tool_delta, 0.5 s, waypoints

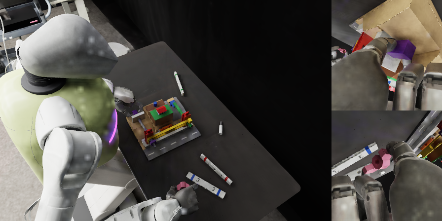R 70 946 324, -1 86 51, -100 0 -1, 48, tips -46 -64 203, -43 -121 201, -20 -74 103, 1 -77 96, 20 -84 87. L -147 953 699, 38 86 -34, 80 -12 58, 20, tips -43 79 197, -42 108 198, -20 74 102, 0 76 96, 18 82 86. Camera 1023, 0 80 60, 100 0 0

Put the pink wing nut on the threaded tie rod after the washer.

R428517548493508467452 L500500500500500500480t500500500
